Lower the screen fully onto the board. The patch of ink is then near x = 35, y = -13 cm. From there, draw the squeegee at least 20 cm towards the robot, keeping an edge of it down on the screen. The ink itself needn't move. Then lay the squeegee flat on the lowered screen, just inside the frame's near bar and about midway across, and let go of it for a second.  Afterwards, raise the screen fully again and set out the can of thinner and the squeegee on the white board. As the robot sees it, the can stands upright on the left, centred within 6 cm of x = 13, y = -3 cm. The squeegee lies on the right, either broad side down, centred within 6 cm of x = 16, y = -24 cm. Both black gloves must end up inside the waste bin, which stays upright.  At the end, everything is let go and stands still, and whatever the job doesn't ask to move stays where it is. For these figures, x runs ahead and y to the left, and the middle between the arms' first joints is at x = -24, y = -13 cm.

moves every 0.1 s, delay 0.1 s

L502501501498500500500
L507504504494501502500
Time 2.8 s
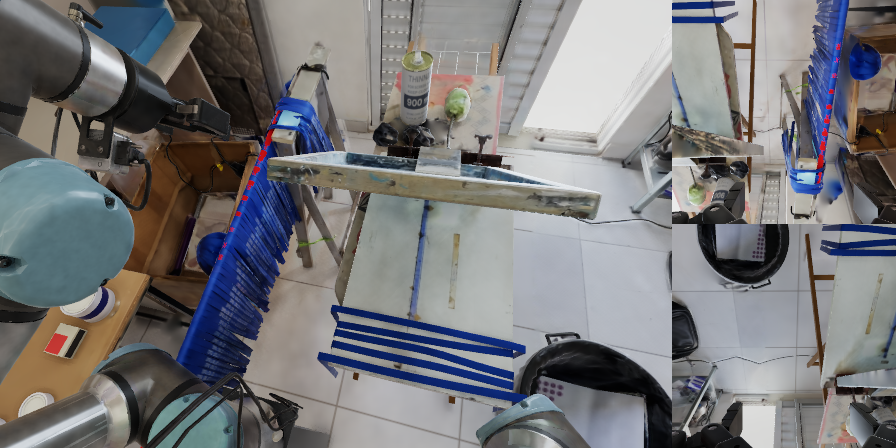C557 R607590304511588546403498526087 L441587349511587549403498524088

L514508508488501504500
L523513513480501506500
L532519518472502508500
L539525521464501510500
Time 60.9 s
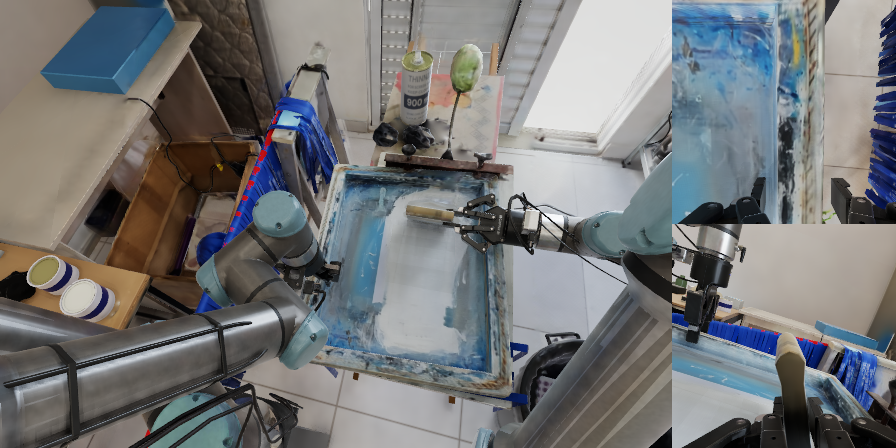C557 R541675358406513533527466590023 L466689331501600507402500518057

R495500481
R495500481
R495500481
R494500480
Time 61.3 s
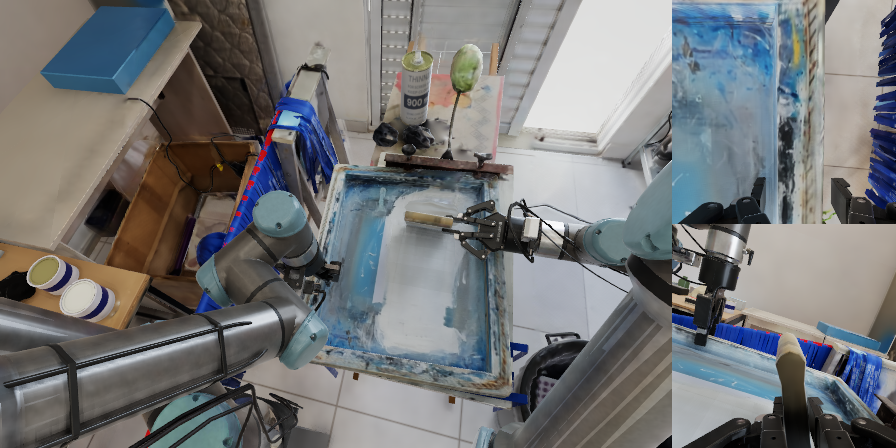C557 R540674354406513533527466590023 L466689331501600507402500518057

R494500480
R494500480
R500500500
hold
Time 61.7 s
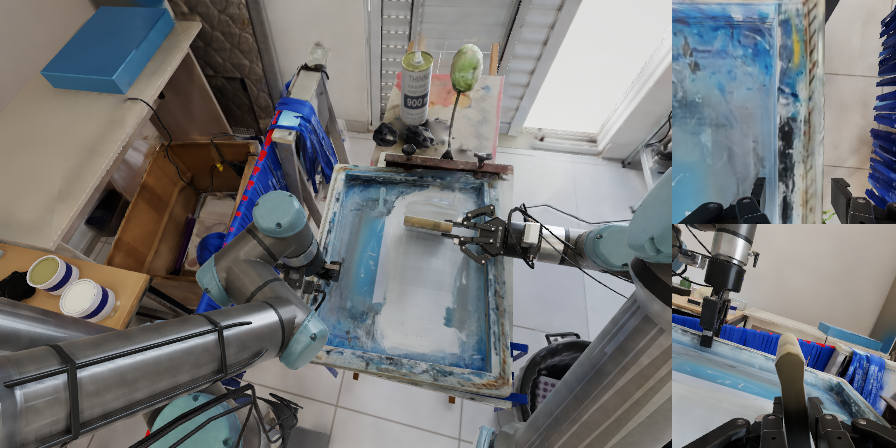C557 R539674352407513533527466590024 L466689331501600507402500518057

R501500503
R501500503
R501499503
R501498502
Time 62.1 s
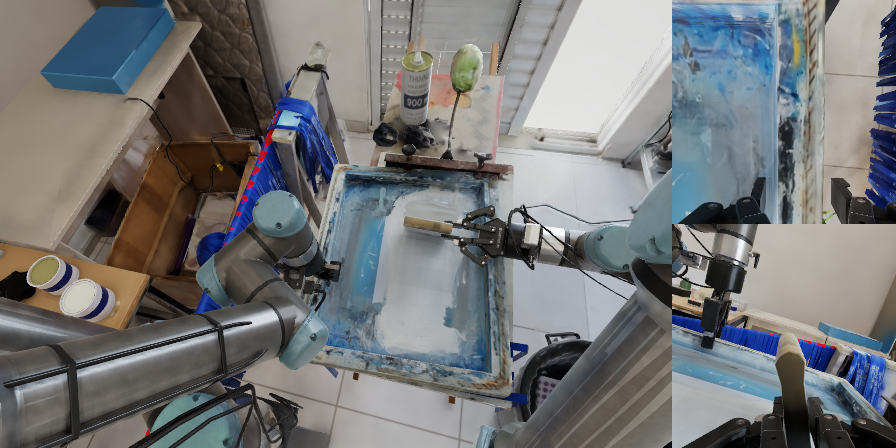C557 R540674352406513533527466590023 L466689331501600507402500518057

R501497502
R502497506
R502497506
R502498506
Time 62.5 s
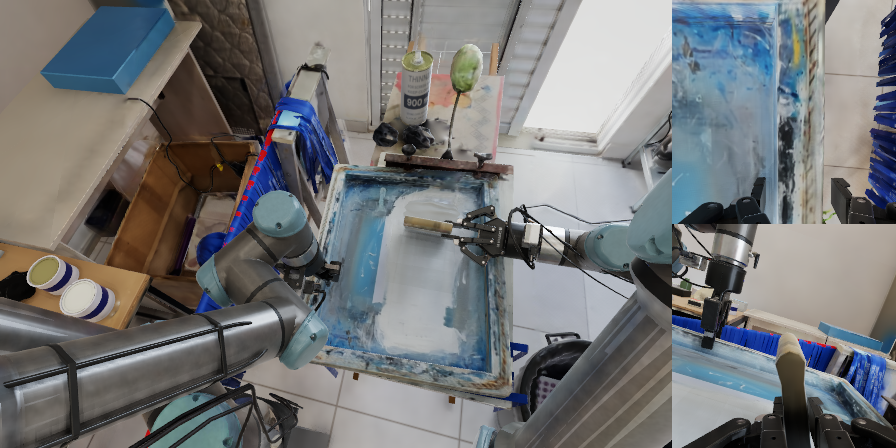C557 R540674352406513533527467590023 L466689331501600507402500518057

R502498505
R501498504
R501499504
R501499503
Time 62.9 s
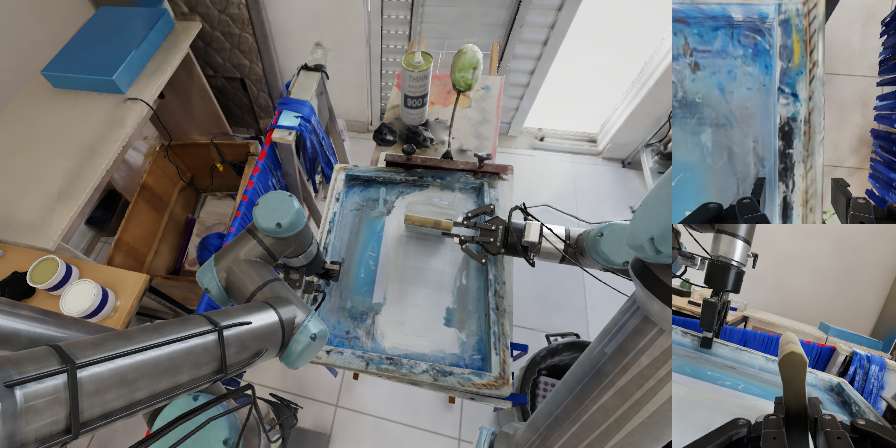C557 R540674352406513532527467590022 L466689331501600507402500518057

R501499503
R501499503
R501499503
R501499503
R501499503
R500499500
R499499498
R498498494
R497498491
R496498487
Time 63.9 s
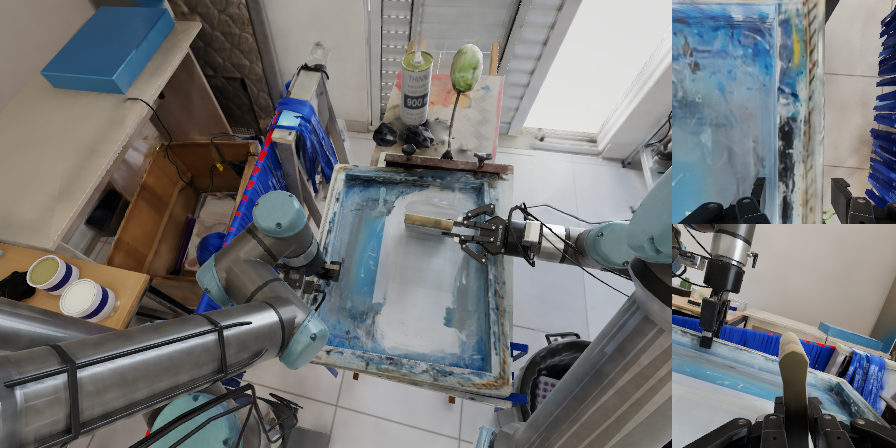C557 R540674352406513533527466590022 L466689331501600507402500518057

R495498485
R495499484
R495499484
R496499484
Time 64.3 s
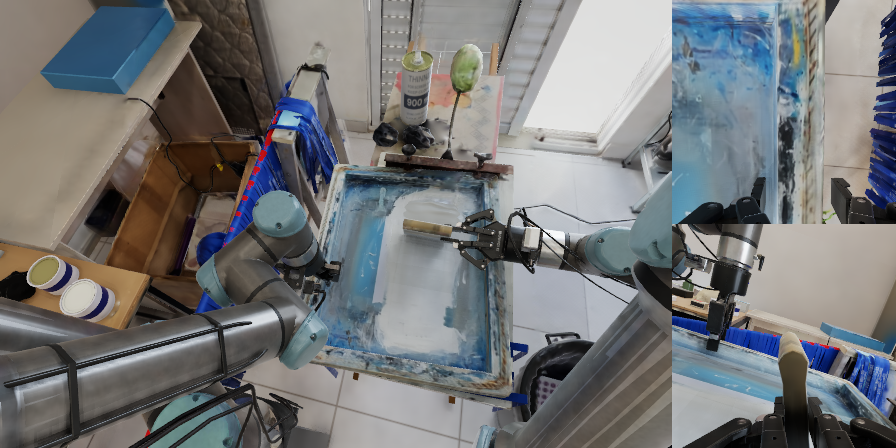C557 R538674348406513532527466590022 L466689331501600507402500518057

R496499483
R496499483
R496499482
R495499482
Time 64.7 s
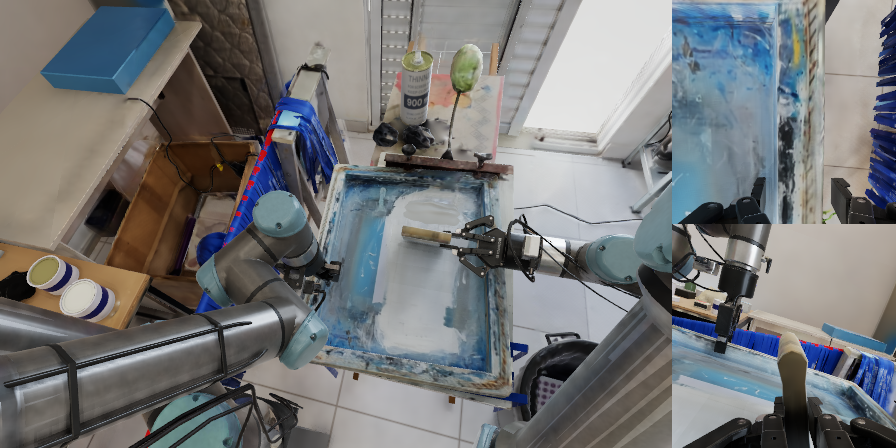C557 R537674344406513533527466590022 L466689331501600507402500518057

R495499482
R495499482
R495499482
R495499482
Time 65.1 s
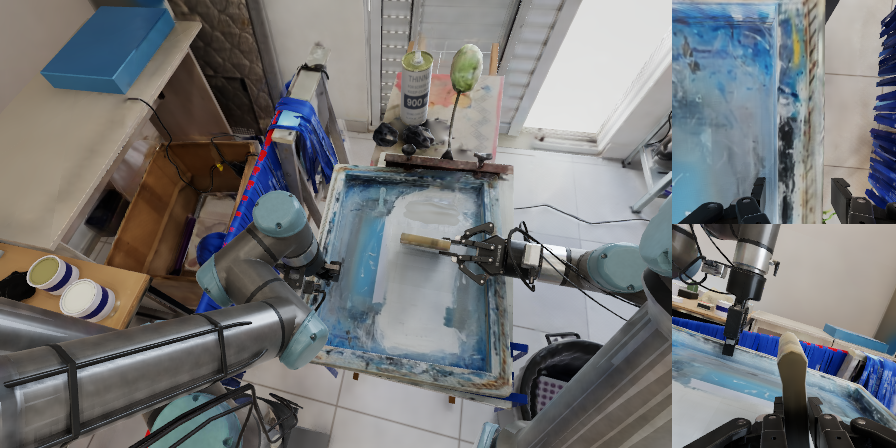C557 R536674340406513533527466590023 L466689331501600507402500518057

R495499482
R495499482
R495499482
R495499482
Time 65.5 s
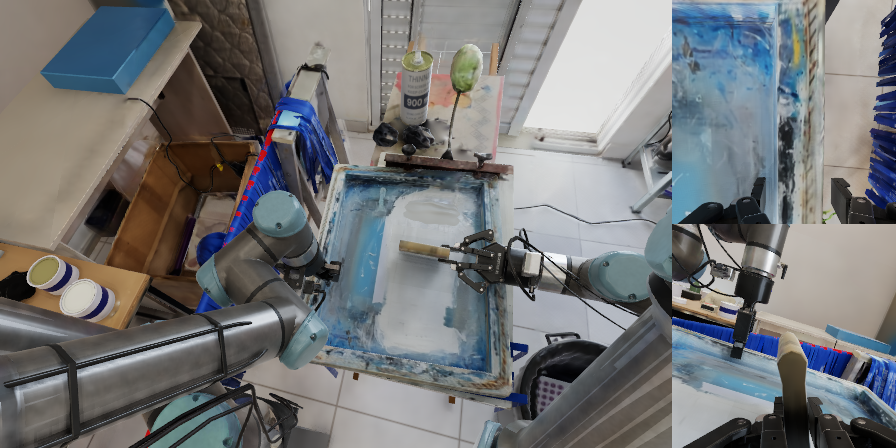C557 R535674336406513533527466590023 L466689331501600507402500518057

R495499482
R495500482
R495500482
R495500482
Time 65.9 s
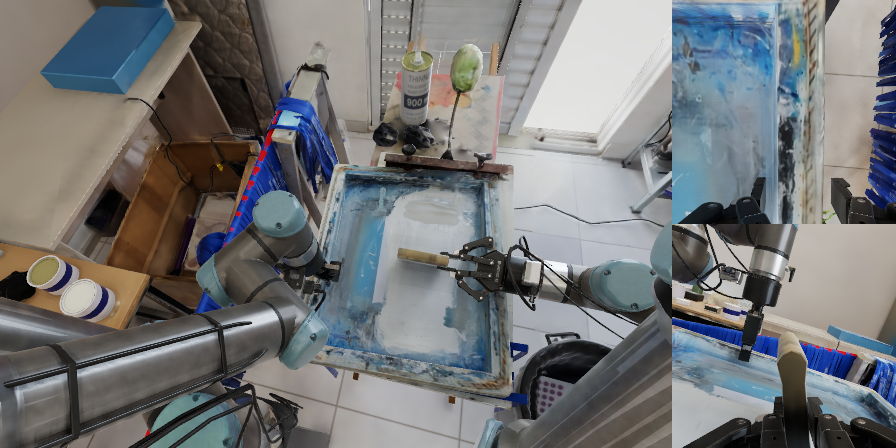C557 R534674332406513533527466590023 L466689331501600507402500518057

R495500482
R495500481
R495500481
R495500481
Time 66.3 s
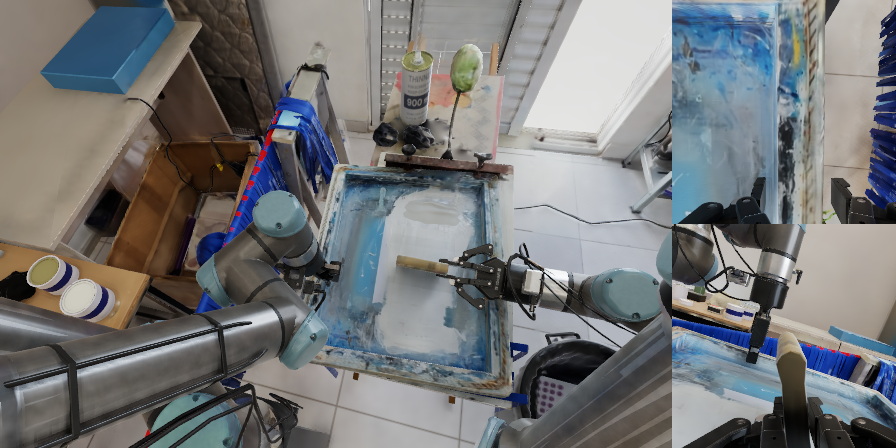C557 R533674327406513533527466590023 L466689331501600507402500518057

R494500481
R494500481
R500500500
hold
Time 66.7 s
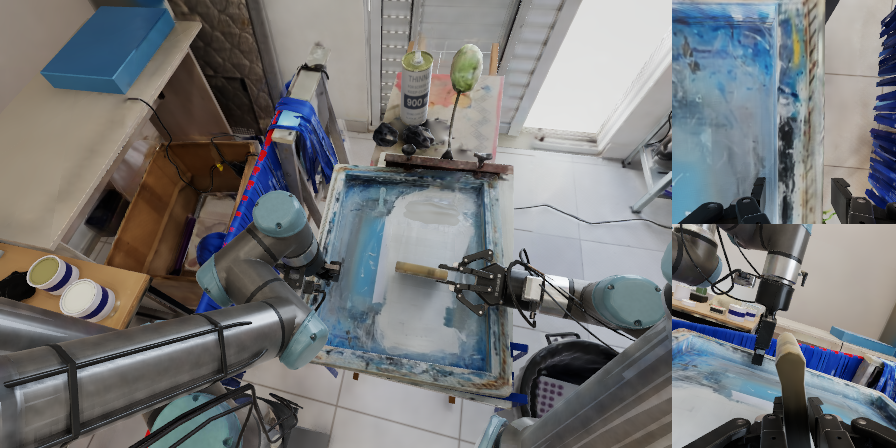C557 R533674325407513533527466590023 L466689331501600507402500518057

R501500503
R501500503
R501499503
R502498502
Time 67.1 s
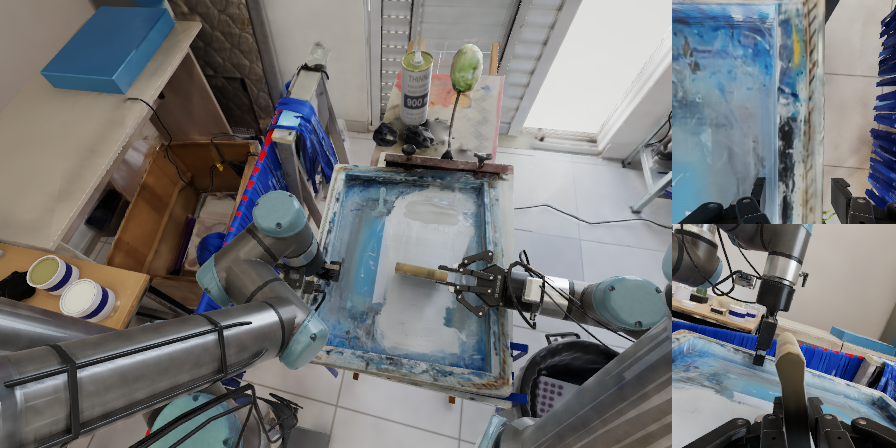C557 R533674325406513533527466590023 L466689331501600507402500518057

R503498507
R503499507
R503499507
R503499506
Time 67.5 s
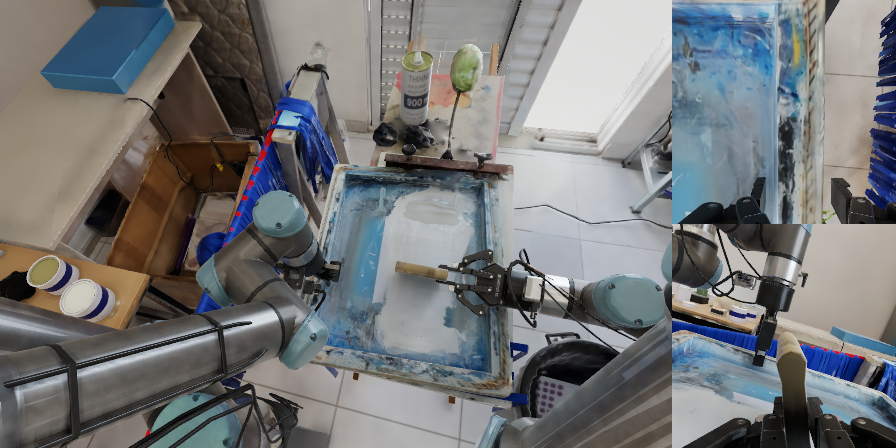C557 R533674326406513532527467590022 L466689331501600507402500518057

R502499504
R502499503
R502499503
R502499503
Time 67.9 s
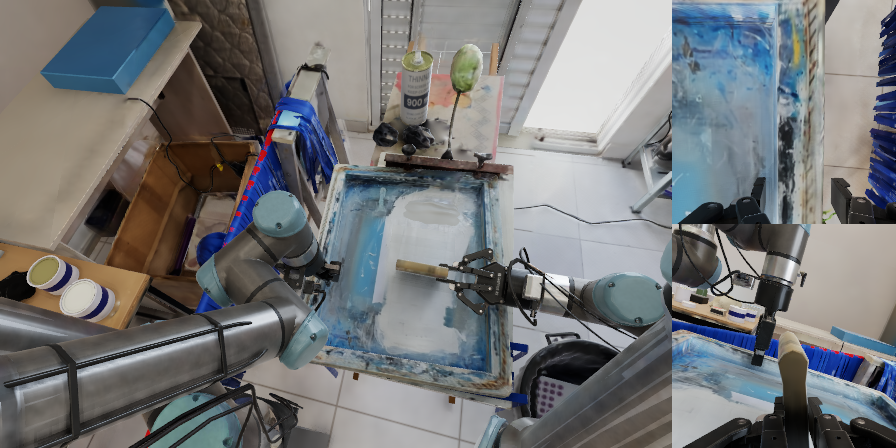C557 R533674326406513532527467590022 L466689331501600507402500518057

R502499503
R502499503
R502499503
R502499503
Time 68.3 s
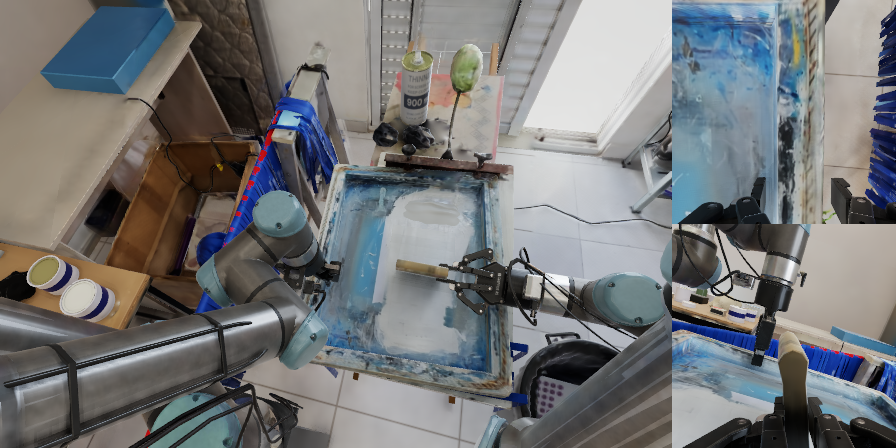C557 R533674326406513532527466590022 L466689331501600507402500518057

R502499503
R502499503
R501499501
R500499498
R499499495
R498498492
R497498488
R496498486
R496499485
R496499485
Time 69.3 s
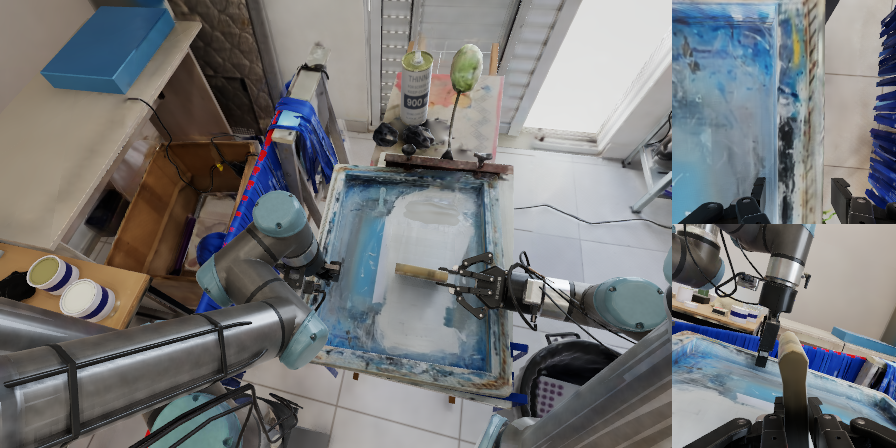C557 R532674323406513532527466590022 L466689331501600507402500518057

R496499485
R496499484
R496499484
R496500484
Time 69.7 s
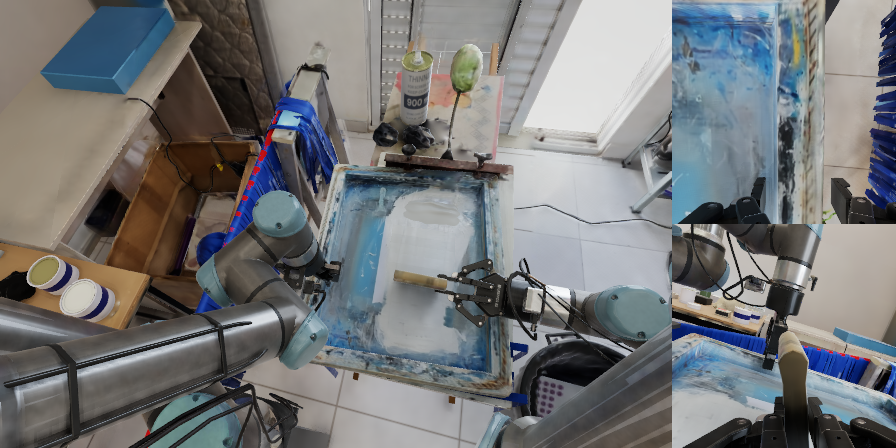C557 R531674319406513532527466590022 L466689331501600507402500518057

R496500484
R496500485
R497499488
R497499488
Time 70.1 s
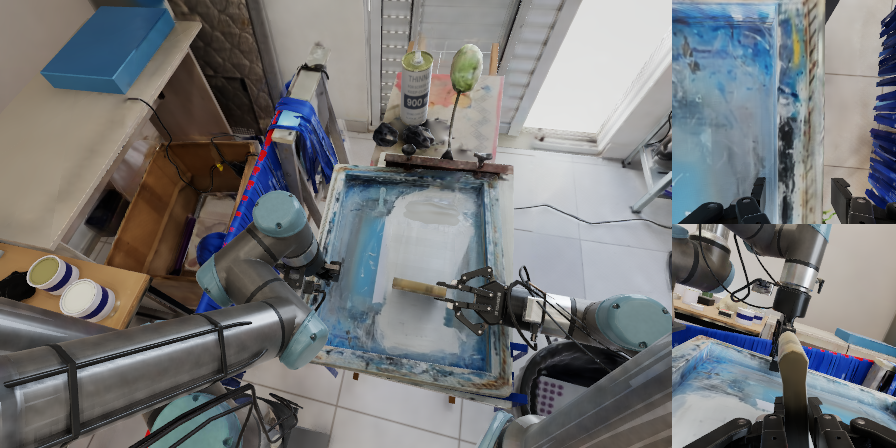C557 R530674315406513533527466590022 L466689331501600507402500518057

R497499489
R497499490
R498499493
R498495492
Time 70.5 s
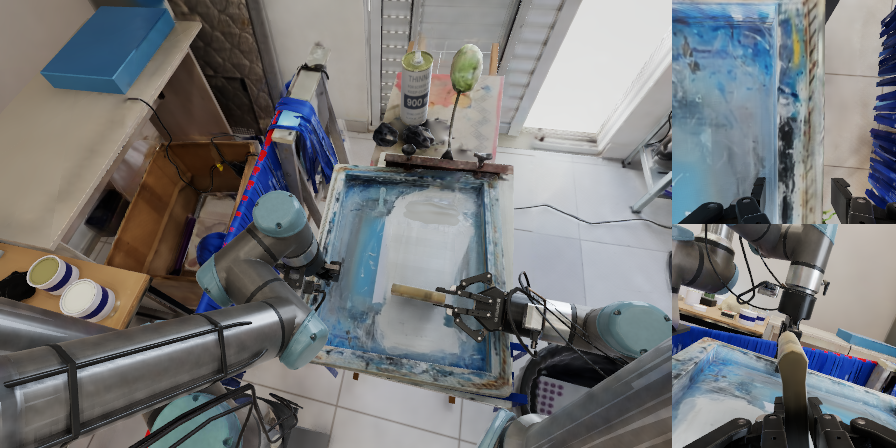C557 R529674313406513532527466590022 L466689331501600507402500518057

R498491492
R498486490
R497483489
R498486491
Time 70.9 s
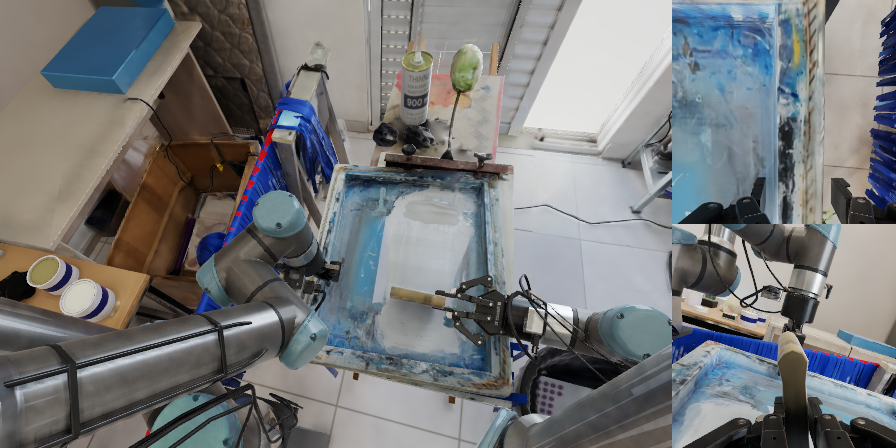C557 R529672311406513532527466590022 L466689331501600507402500518057

R498490494
R499494497
R500497499
hold
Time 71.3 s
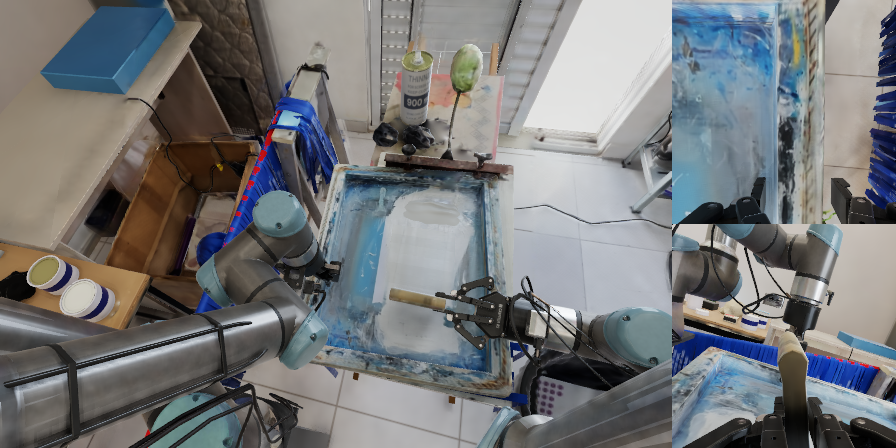C557 R528670309406513532527466590022 L466689331501600507402500518057

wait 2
R504499506
R514500523
R526501548500500499490
R539502579500499498490
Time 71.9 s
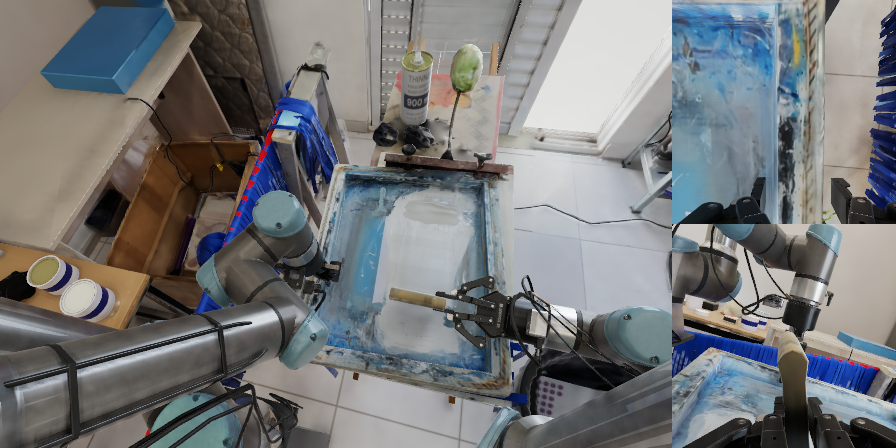C557 R531669313406513532526466590022 L466689331501600507402500518057

R545503605
R544503625500498498490
R533502603
R525502607
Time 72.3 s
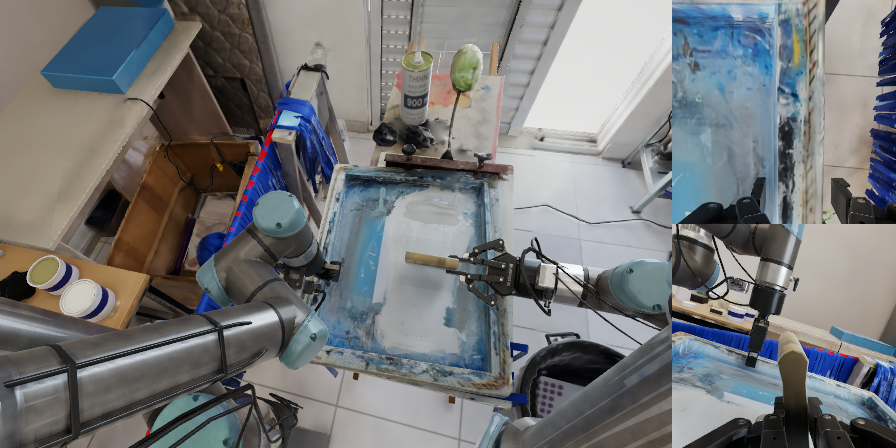C557 R541670339406515531525466591022 L466689331501600507402500518057

R517502604500498500490
R511502600
R506502583
R502501558
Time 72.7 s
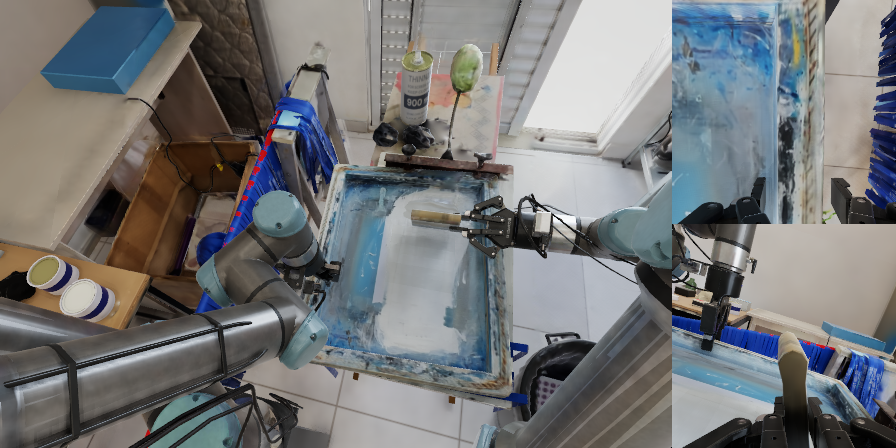C557 R544670359406515530524466591022 L466689331501600507402500518057

R501501536
R500500520
R500500511
R500500506
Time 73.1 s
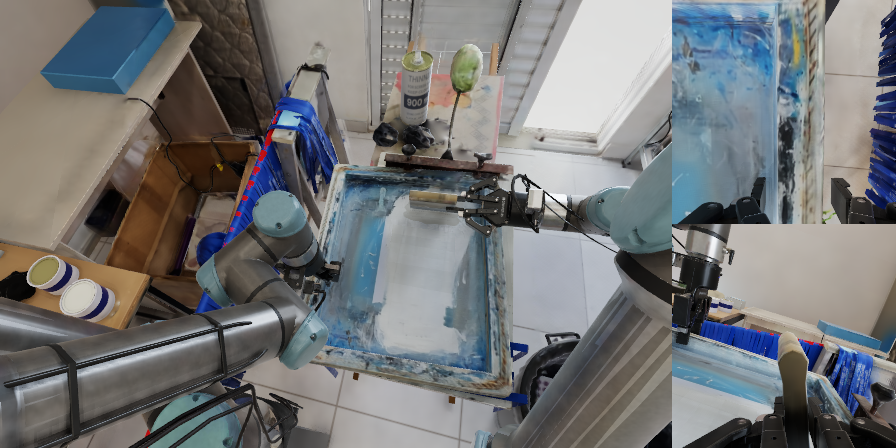C557 R544671367406515530523466591022 L466689331501600507402500518057

R501500504
R501500503
R501500502
hold
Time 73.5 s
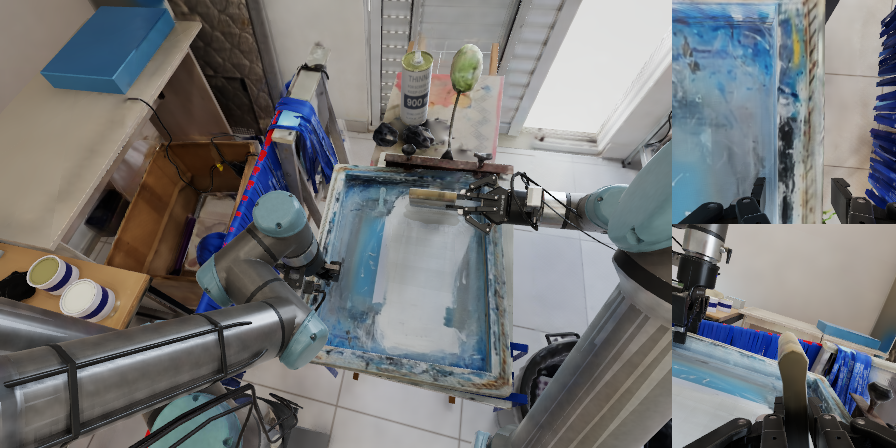C557 R544671368406515530523466591022 L466689331501600507402500518057

hold
R500502499
R500504499
R500504499
R500505499
R500505499
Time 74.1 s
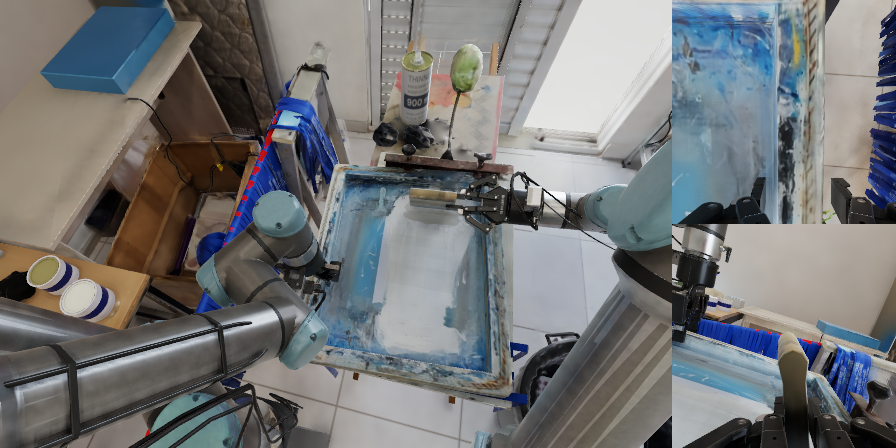C557 R544671368406515530523466591022 L466689331501600507402500518057

R500505499
R499505499
R499505499
R499505499
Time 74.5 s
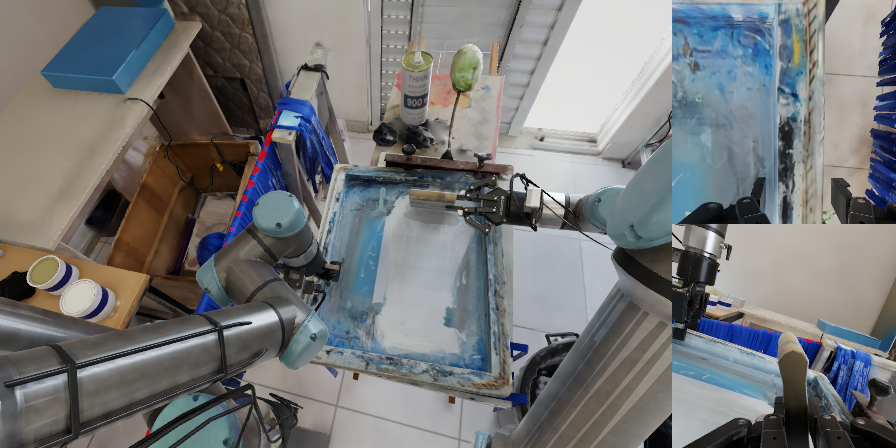C557 R544672369406515530523466591022 L466689331501600507402500518057

R499504499
R499504498
R499504498
R499505498
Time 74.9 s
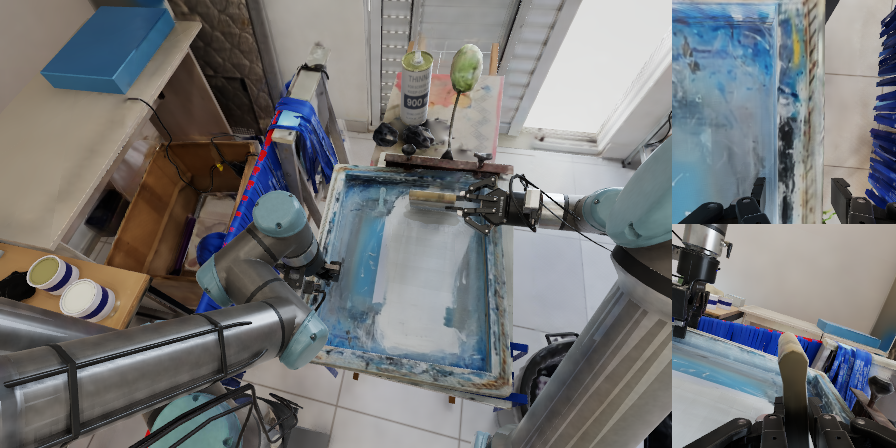C557 R544673369406515530523466591022 L466689331501600507402500518057

R499505498
R499505498
R499505498
R499505498
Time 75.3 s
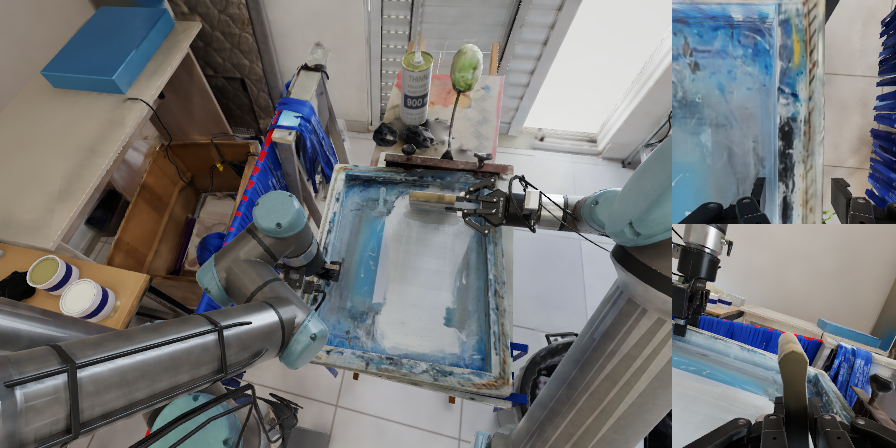C557 R544674369406515530523466591022 L466689331501600507402500518057

R499504498
R499503498
R499502497
R499502497
R499502497
R499502497
R499502497
R499502497
R499502497
R499502497
R499502497
R499502497
R499502497
R498502496
R497501494
R496501491499499500490
R495501488
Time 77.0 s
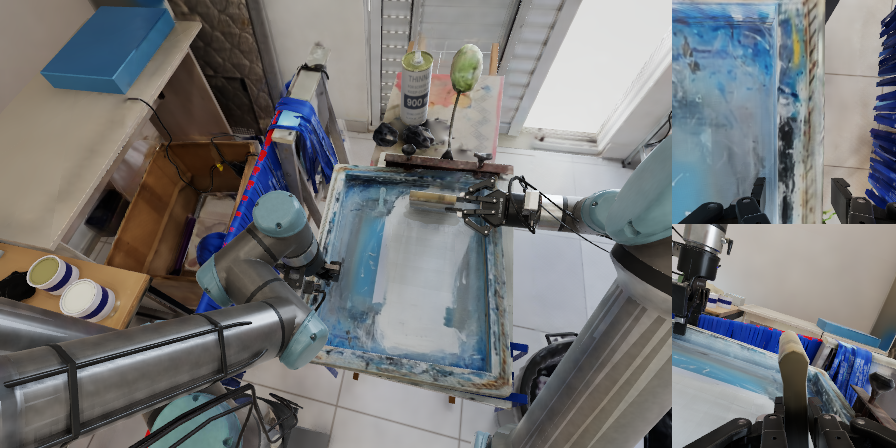C557 R544675369406515530523465591022 L466689331501600507402500518057

R495501485
R495501484
R495501484
R495501484
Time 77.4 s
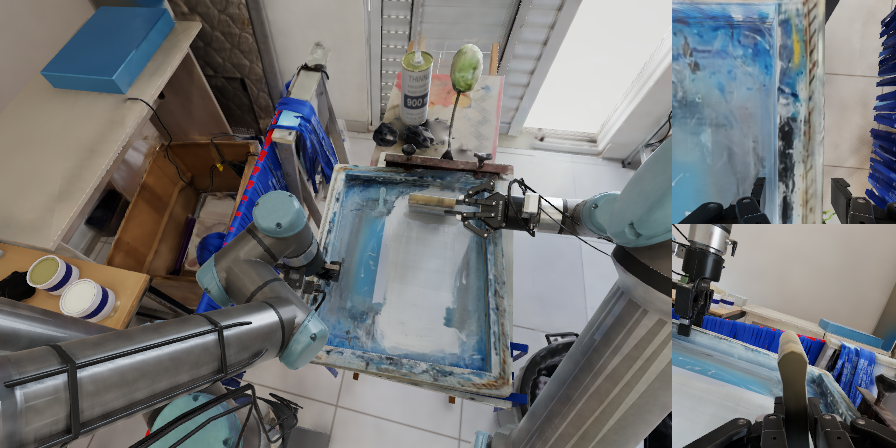C557 R543675366406515529523466591022 L466689331501600507402500518057

R495501484
R495501484
R495501484
R495501483
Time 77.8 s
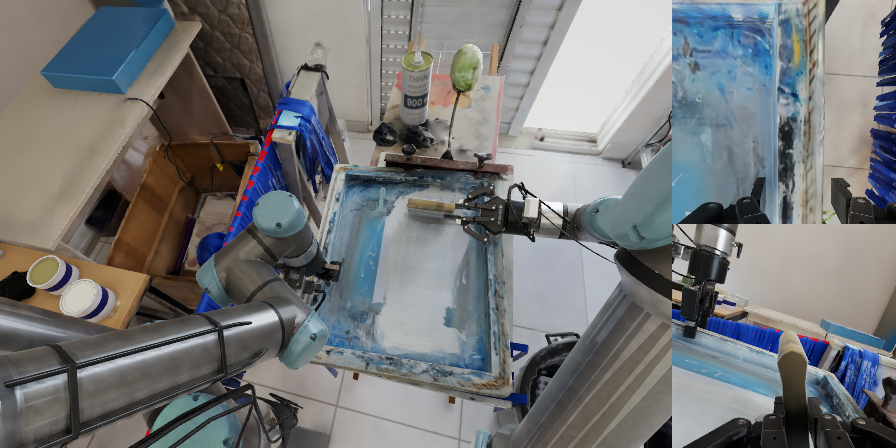C557 R542675363406515529523466591022 L466689331501600507402500518057

R495501483499500499490
R495501483
R495501483
R495501483
